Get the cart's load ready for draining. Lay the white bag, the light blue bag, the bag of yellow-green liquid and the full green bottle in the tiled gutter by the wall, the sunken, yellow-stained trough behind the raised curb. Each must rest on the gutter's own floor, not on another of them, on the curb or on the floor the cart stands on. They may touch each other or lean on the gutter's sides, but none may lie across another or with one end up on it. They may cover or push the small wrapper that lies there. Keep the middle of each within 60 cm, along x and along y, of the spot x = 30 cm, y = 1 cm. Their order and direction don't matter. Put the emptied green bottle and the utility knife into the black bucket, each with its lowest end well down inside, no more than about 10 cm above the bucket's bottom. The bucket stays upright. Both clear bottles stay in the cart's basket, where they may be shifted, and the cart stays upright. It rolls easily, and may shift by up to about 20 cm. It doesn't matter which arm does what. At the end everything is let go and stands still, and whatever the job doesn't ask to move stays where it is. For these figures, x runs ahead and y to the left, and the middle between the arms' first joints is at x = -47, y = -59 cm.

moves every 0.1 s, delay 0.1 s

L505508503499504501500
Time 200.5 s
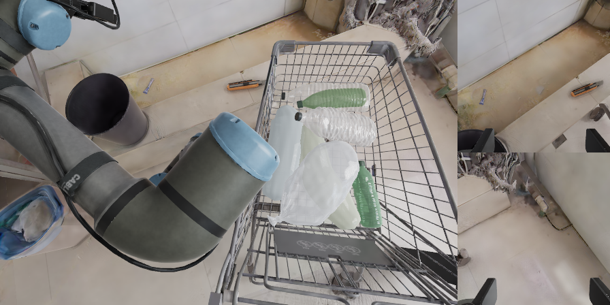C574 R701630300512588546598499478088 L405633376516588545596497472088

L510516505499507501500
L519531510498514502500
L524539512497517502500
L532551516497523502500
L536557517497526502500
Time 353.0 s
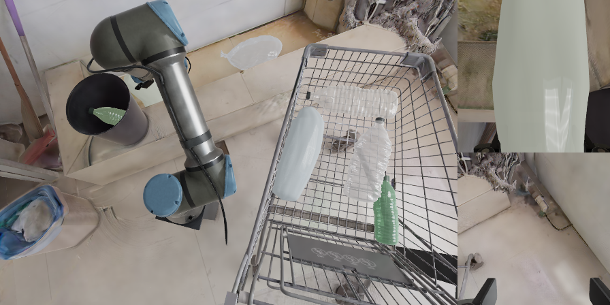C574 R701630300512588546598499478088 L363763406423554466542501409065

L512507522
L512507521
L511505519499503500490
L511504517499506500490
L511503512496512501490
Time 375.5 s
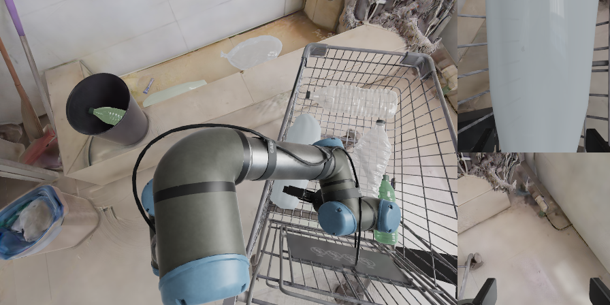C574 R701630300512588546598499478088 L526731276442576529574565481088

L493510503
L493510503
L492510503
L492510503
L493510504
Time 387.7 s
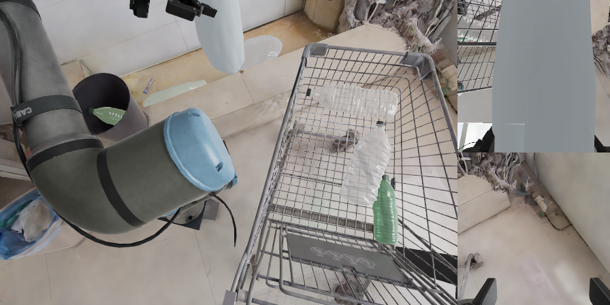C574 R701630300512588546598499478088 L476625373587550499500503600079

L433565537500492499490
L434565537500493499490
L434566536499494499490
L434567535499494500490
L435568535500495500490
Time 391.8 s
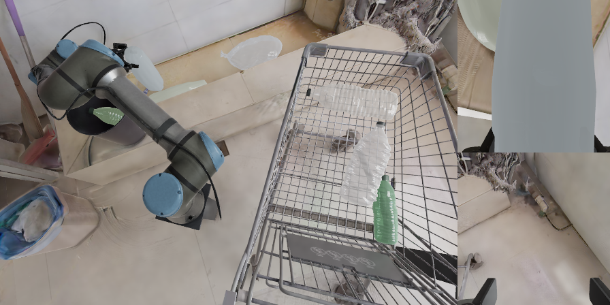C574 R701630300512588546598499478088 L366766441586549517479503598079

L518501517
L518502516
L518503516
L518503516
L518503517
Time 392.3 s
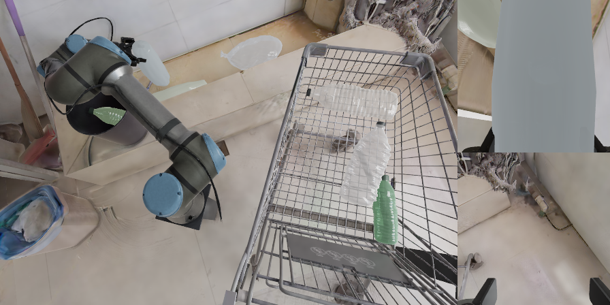C574 R701630300512588546598499478088 L375767448586549517479503598079

L521502519500499501490
L523503521499498502490
L526502521496495507490
L526499522494492511490
L529499521492490514490
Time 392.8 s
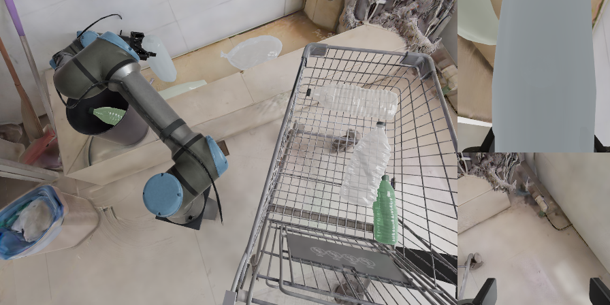C574 R701630300512588546598499478088 L386769457581556519473506596079

L530501522493489515490
L531504522493490516490
L530506522494491516490
L529509521494492516490
L529511519495492516490
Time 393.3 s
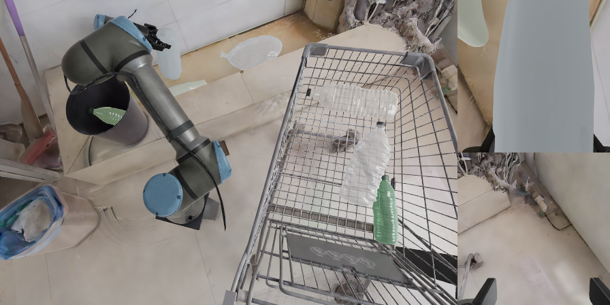C574 R701630300512588546598499478088 L400772467561576522457508590078

L528514518495492517490
L528516517495493517490
L527518516495493518490
L526520515495494518490
L525522514496494518490
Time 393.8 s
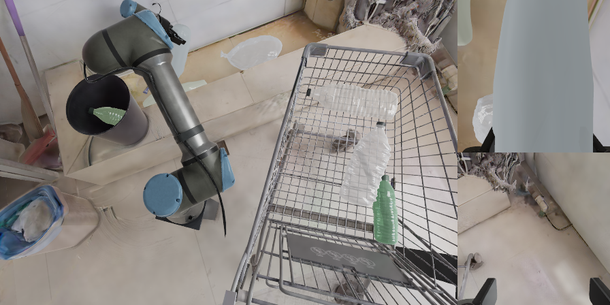C574 R701630300512588546598499478088 L414779475536591522446501584078

L525523513496495517490
L523525512496495518490
L522526512496495518490
L520528511497496518490
L519529511498496518490
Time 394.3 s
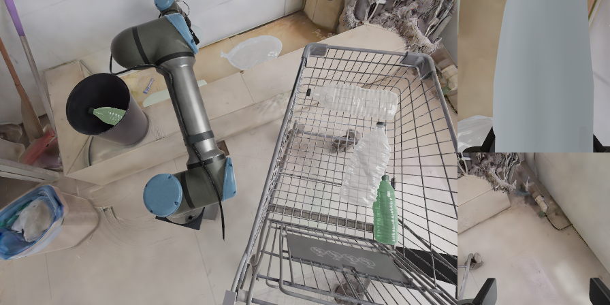C574 R701630300512588546598499478088 L425790481507598517440490580078

L516531509498497518490
L513532507498497519490
L509534504498497519490
L507535503498497519490
L503536502499498518490
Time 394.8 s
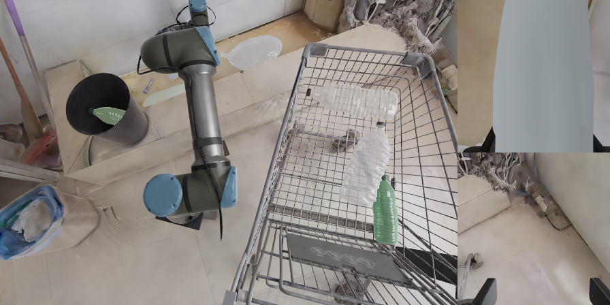C574 R701630300512588546598499478088 L431805484477596514442475577078

L502536501499498519490
L498535499499499519490
L497534498499499519490
L494529497500499516490
L493525497500499514490
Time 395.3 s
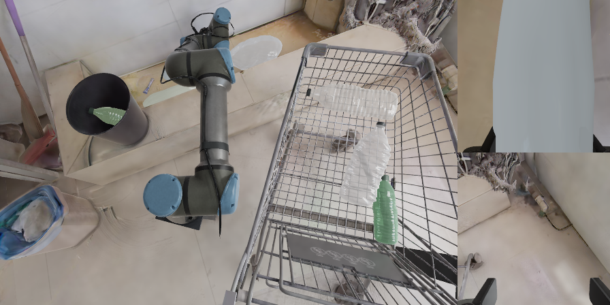C574 R701630300512588546598499478088 L431821484450586513450459577077

L493518497500499511490
L494514497500500509490
L497507498500500505490
L498503499
hold
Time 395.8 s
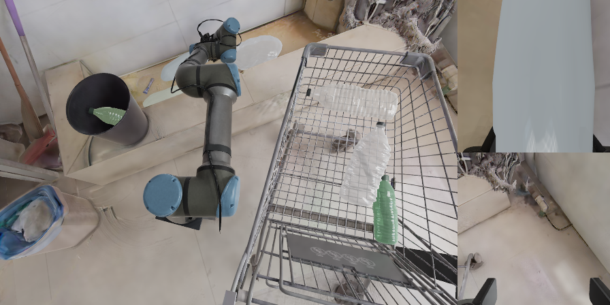C574 R701630300512588546598499478088 L429826483440579512455454576077

hold
hold
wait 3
L499499501500500500514
L499499501500500500510
L500500500500500500510
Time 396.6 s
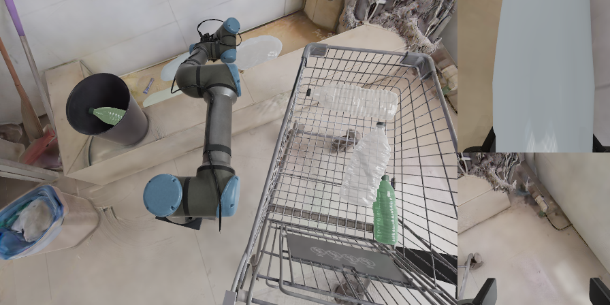C574 R701630300512588546598499478088 L429826483440579512455454576081

L500501499500500500507
L507495499
L513488500
L519480501
L520476502
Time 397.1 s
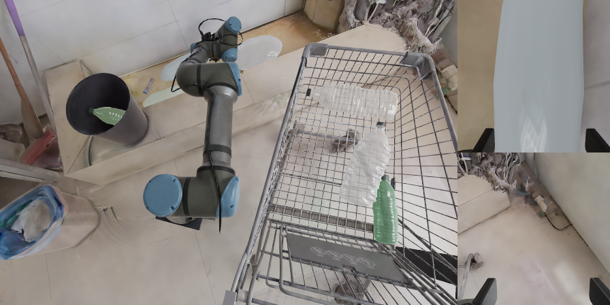C574 R701630300512588546598499478088 L432823483440579512455454576087

L521471501
L522467501
L523458501
L525452502
L522444497499501498500
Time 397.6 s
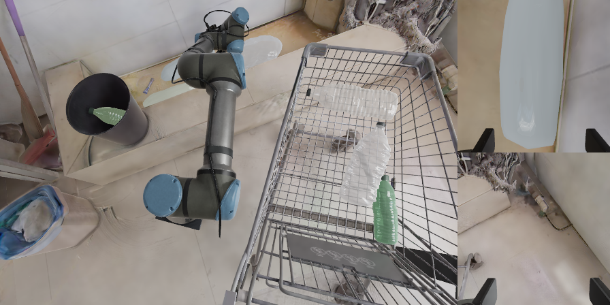C574 R701630300512588546598499478088 L442807483440579512455454576087

L519442491497503496500
L514436481495505493500
L512433477494507492500
L510431473493509491500
L509431473493509491500
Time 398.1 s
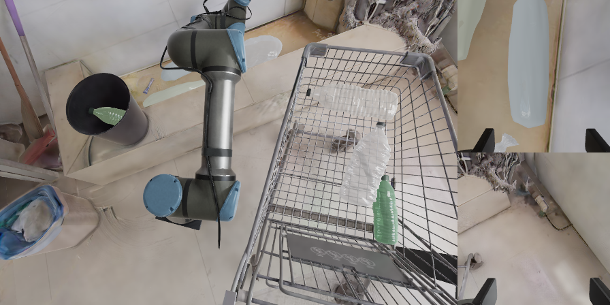C574 R701630300512588546598499478088 L449779475449585510458465583087

L509431472493509490500
L508431472494509490500
L508431472494509490500
L508431471494509490500
L509432471495509490500
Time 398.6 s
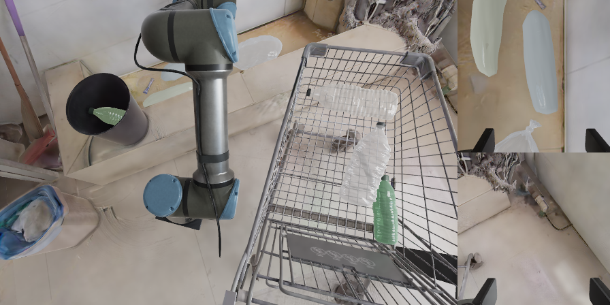C574 R701630300512588546598499478088 L453745460466594507467482593087

L509433472495510490500
L508441475496509492500
L506449479496508493500
L504464484498505495500
L503473489498503496500
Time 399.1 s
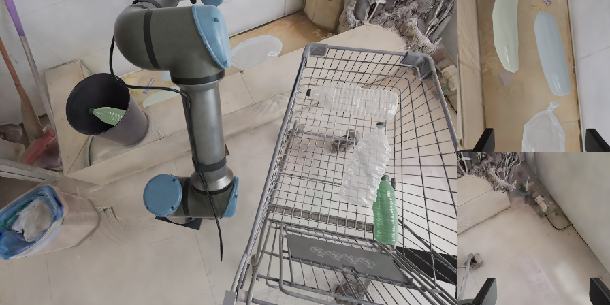C574 R701630300512588546598499478088 L455722451477597504477490597087

L502487494
L501494498
hold
hold
hold
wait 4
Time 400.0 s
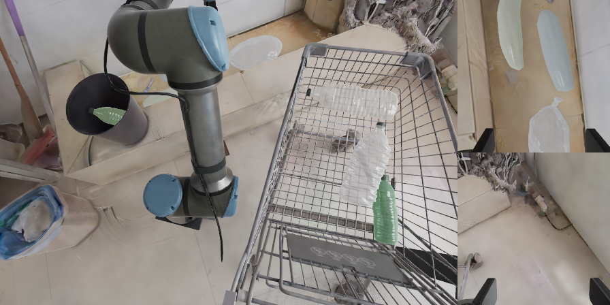C574 R701630300512588546598499478088 L456719449479598504478491597087

L506494493500503499488
L511488486499505499488
L521478472498508499489
L526472465497510499500
L533464456497513498500
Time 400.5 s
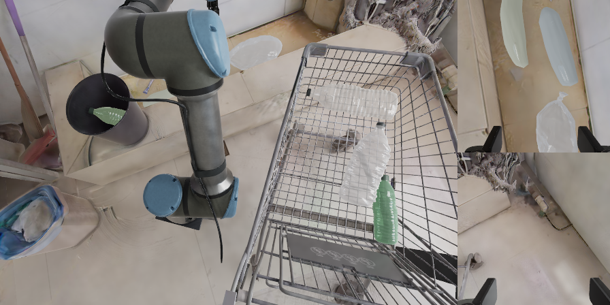C574 R701630300512588546598499478088 L462712441480598504486494599075

L536460453497515497500
L538458450497515497500
L537459450497515498500
L537460450497515498500
L538459450497515498500
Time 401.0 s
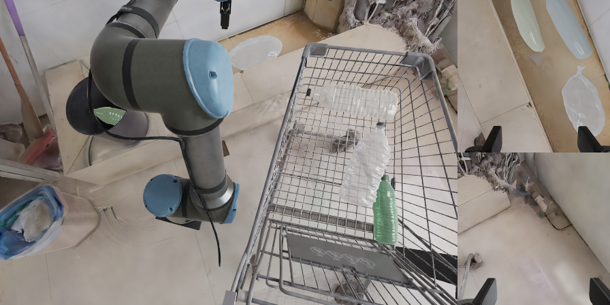C574 R701630300512588546598499478088 L478693419485599503510498599075

L538459450497515497500
L537459450497515497500
L537459450497516497500
L537459450497516498500
L537459450498515498500
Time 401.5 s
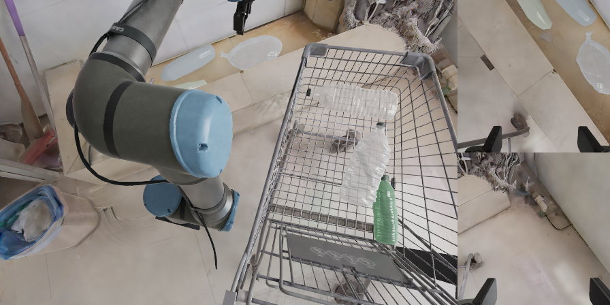C574 R701630300512588546598499478088 L496673396490599502534502594075

L537458451498515497500
L537458451498515497500
L538459450498516497500
L538463448499516497500
L539466447499516496500
